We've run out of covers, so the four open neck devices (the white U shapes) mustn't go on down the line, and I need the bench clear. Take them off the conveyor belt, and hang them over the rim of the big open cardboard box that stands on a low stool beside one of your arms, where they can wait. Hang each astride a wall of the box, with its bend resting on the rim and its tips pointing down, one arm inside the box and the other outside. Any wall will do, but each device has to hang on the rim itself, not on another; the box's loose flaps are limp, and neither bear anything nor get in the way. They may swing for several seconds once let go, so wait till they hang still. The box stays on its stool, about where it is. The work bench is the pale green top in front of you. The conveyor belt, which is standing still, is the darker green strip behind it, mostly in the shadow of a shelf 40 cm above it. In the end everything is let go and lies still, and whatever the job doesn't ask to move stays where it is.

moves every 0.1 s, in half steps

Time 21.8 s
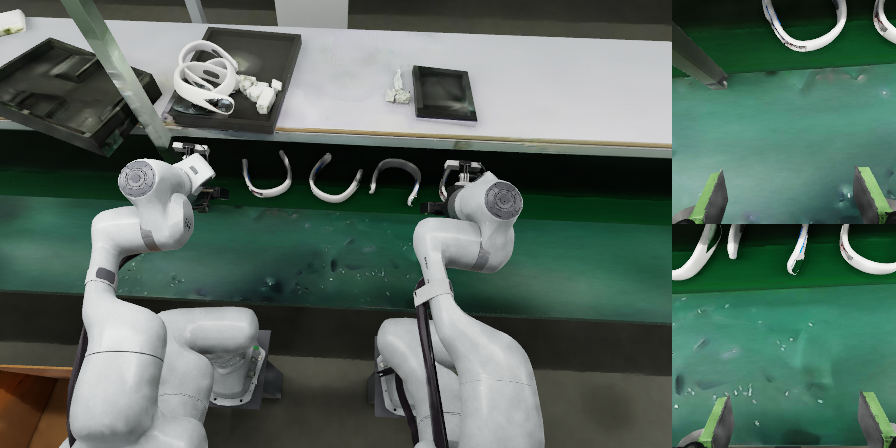C561 R574709376500588548600502496088e555666227 L411706386501587549600502494087e420664236

L521518510500500500467
L542538520500500500467
L574566537500502500467
L600586552501504497483
L621602565502510496500
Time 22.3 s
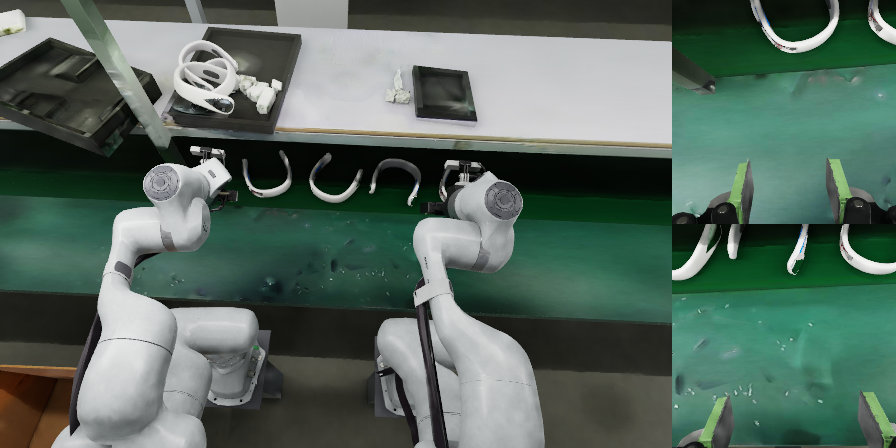C561 R574709376500588548600502496088e555666227 L419715390501587550600504492054e420661239

L631610572501514494500
L635612579501518494500
L636614584501520494500
L636614588503524493500
L634614589504524495500
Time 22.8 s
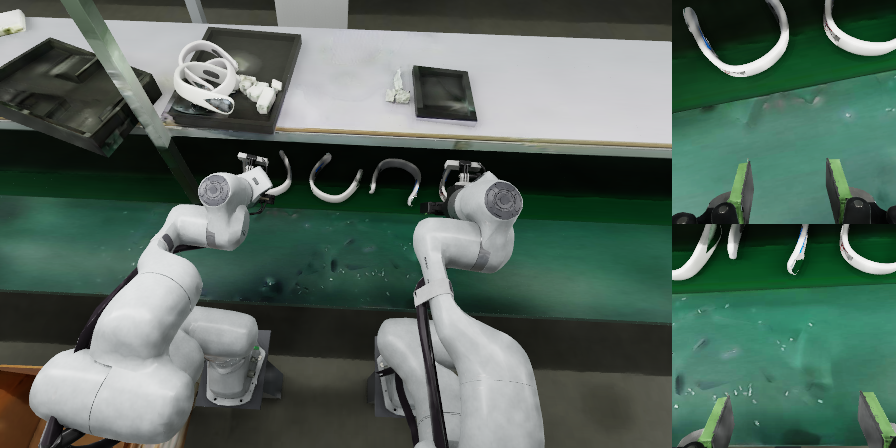C561 R574709376500588548600502496088e555666227 L443735403509585552598503479054e417647261

L636616588504526495500
L638616587502526496500
L639616586501526494500
L641618585501526494500
L641620580501524494500
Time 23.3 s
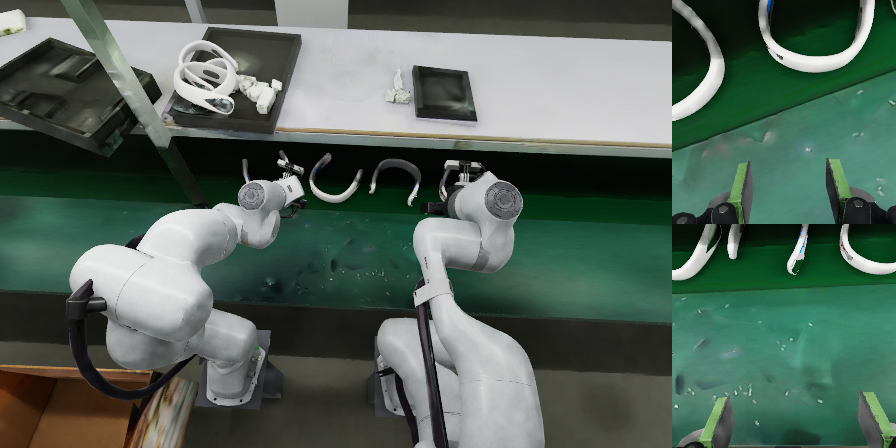C561 R574709376500588548600502496088e555666227 L467755414519583552593502463054e423638297

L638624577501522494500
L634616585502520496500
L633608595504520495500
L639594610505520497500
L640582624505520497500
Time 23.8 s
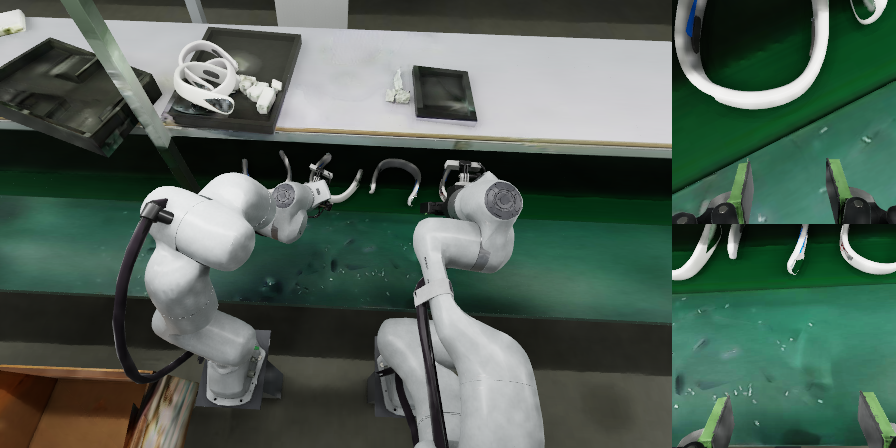C561 R574709376500588548600502496088e555666227 L490775427527583549588499453054e436647329

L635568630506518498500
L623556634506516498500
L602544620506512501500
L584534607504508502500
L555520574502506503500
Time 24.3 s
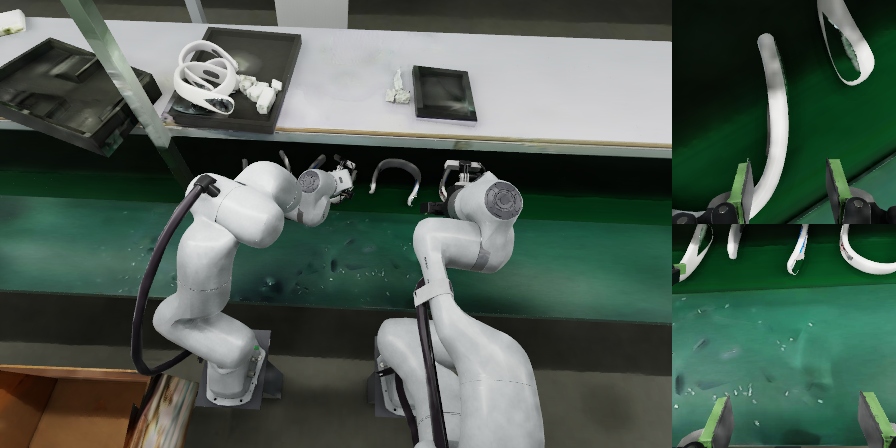C561 R574709376500588548600502496088e555666227 L509784446532581549585498447054e446661346

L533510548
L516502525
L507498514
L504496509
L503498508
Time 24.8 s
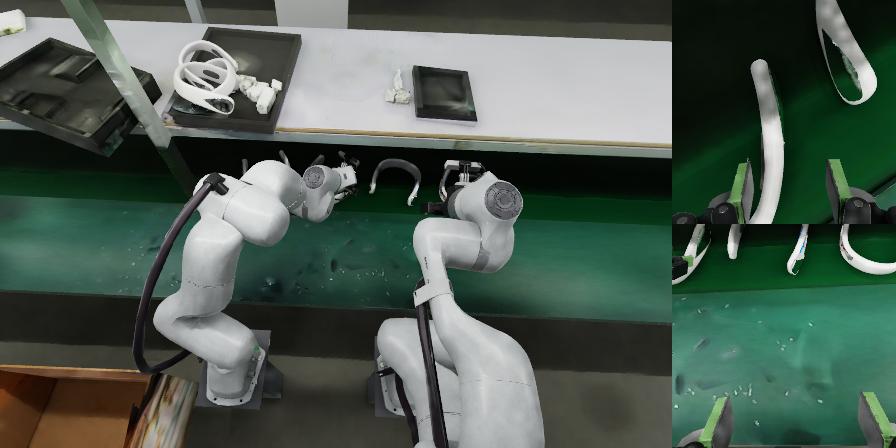C561 R574709376500588548600502496088e555666227 L512785450532581549584499446054e448664349

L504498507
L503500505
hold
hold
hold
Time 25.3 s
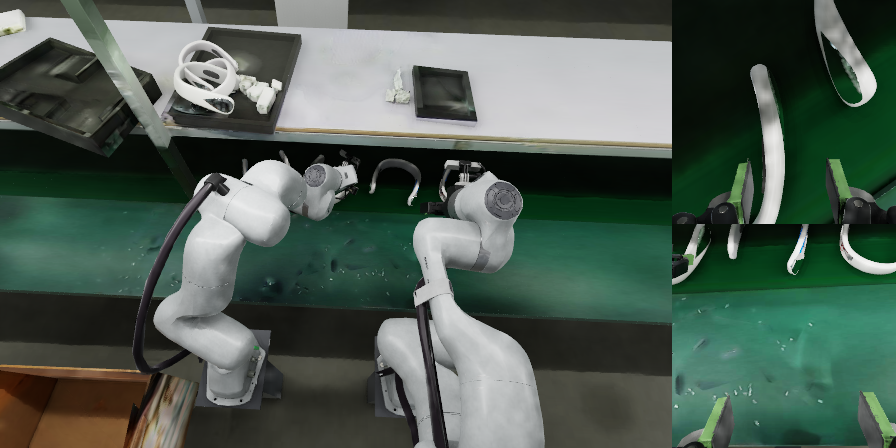C561 R574709376500588548600502496088e555666227 L512785451532582548584500445054e448664349

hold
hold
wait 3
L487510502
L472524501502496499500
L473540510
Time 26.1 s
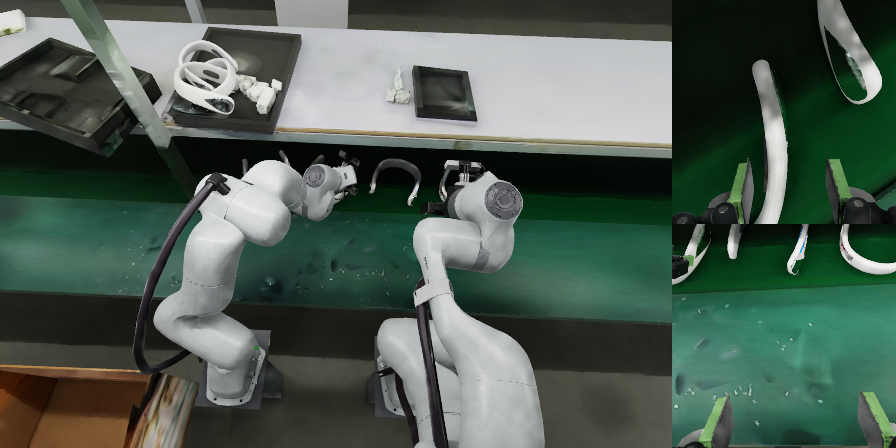C561 R574709376500588548600502496088e555666227 L511787451531582548584500446054e449665350

L479550516
L495556525502496496500
L510558537
L517552541
L519546540
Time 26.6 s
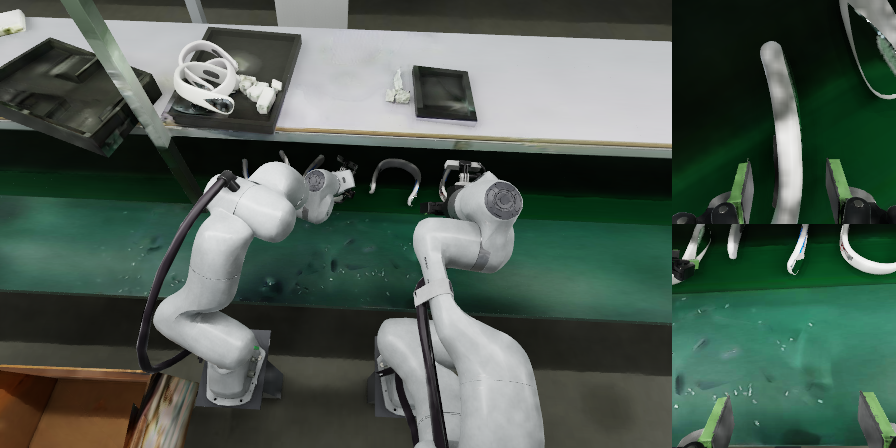C561 R574709376500588548600502496088e555666227 L510797454530582548585500447054e451672355

L517534534
L514526529
L509512521
L506502513
L503496508
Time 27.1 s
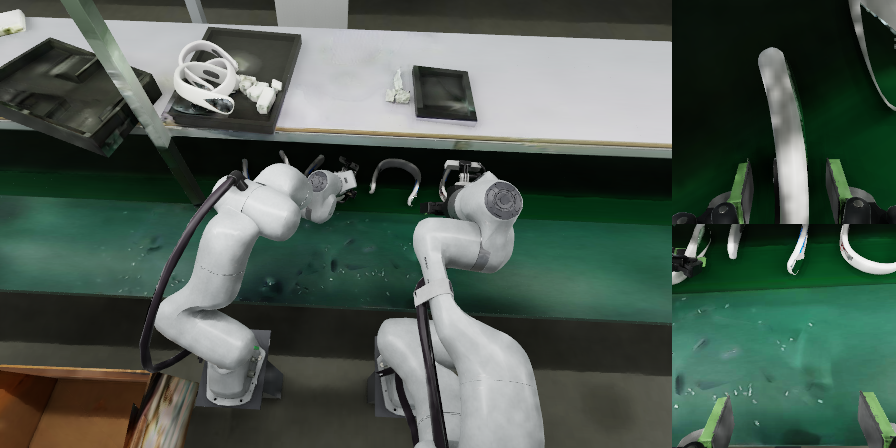C561 R574709376500588548600502496088e555666227 L512802458530582548585500447054e452678358

L502494506
L501494504
L499494503
L499496503
hold
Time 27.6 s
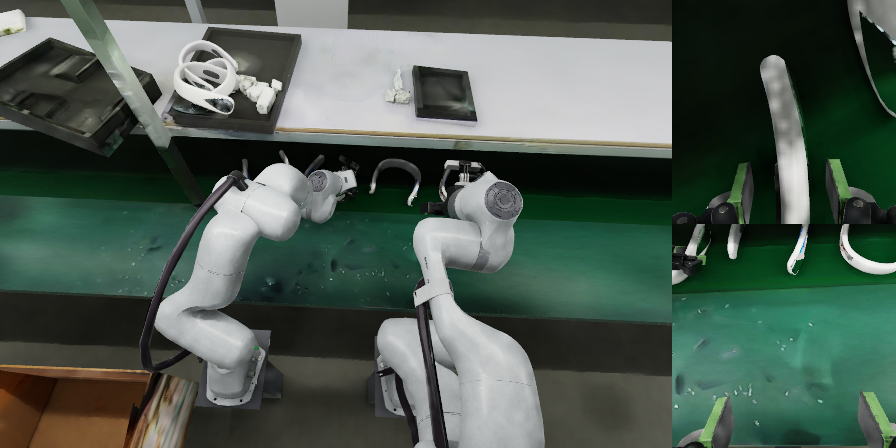C561 R574709376500588548600502496088e555666227 L512801459531581549585500447054e452678359

hold
hold
hold
hold
hold
hold
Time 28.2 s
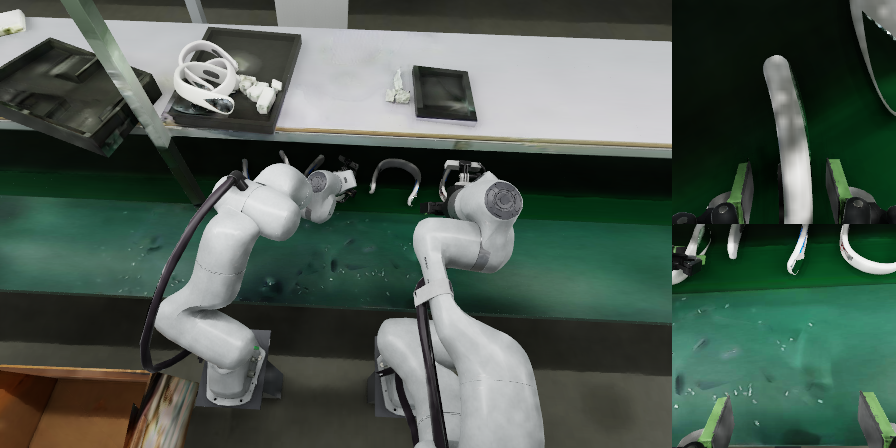C561 R574709376500588548600502496088e555666227 L512802459531581550585500448054e452678359

L502500496
L502500496
L502500496
hold
hold
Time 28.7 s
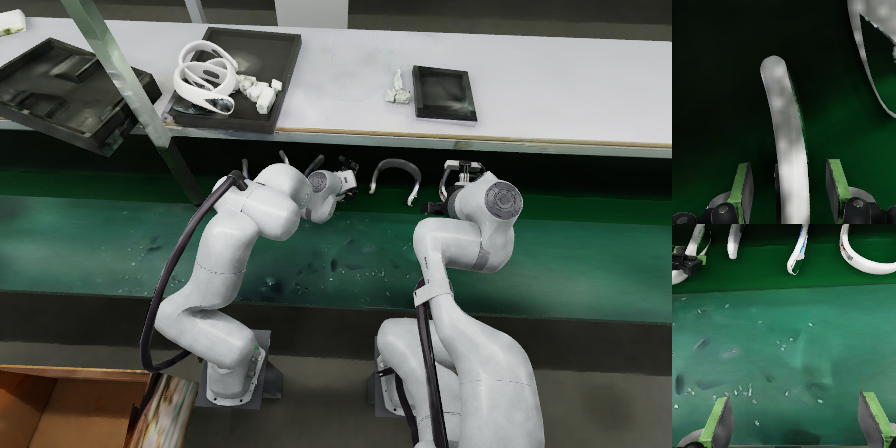C561 R574709376500588548600502496088e555666227 L512802459531581550585499447054e452678359

hold
hold
L499500498498500501460
L499500498498500501460
L499500498498500501460
L499500498498500501462
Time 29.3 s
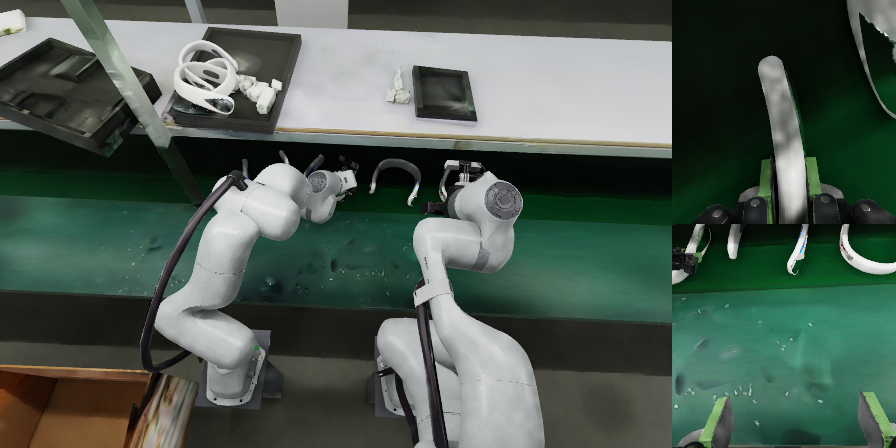C561 R574709376500588548600502496088e555666227 L513802459531581550585499447021e452678359

L498500497498500501477
L494500499499498503481
L494500499499498503481
L494500499499498503481
L494500499
L494500499
L494500499
L494500499
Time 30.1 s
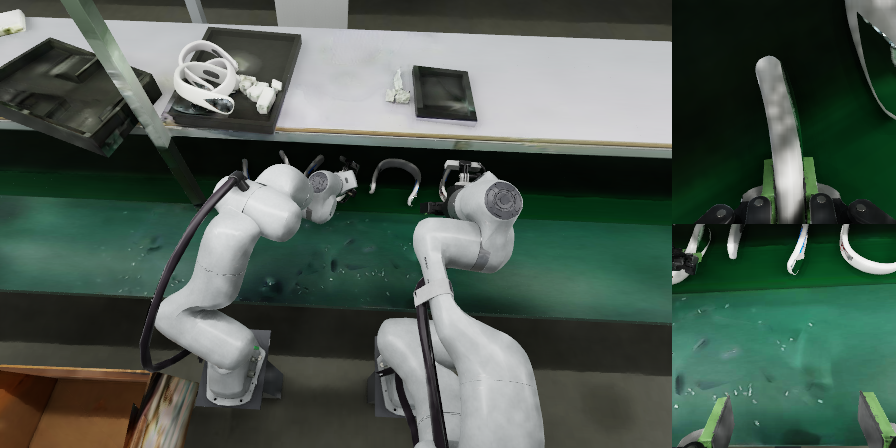C561 R574709376500588548600502496088e555666227 L513802458531581550585500447019e453678358

L492468495
L489436490
L478400476
L469370460
L450362435498498497490
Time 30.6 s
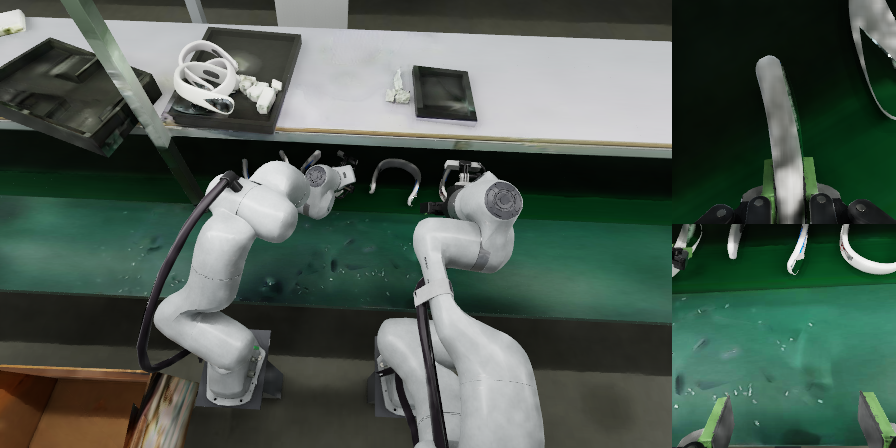C561 R574709376500588548600502496088e555666227 L509792458529582550586501448019e450670353

L431366416496498498490
L401384395489490498490
L382400381483486499490
L365414373477480498490
L357422371474476500490
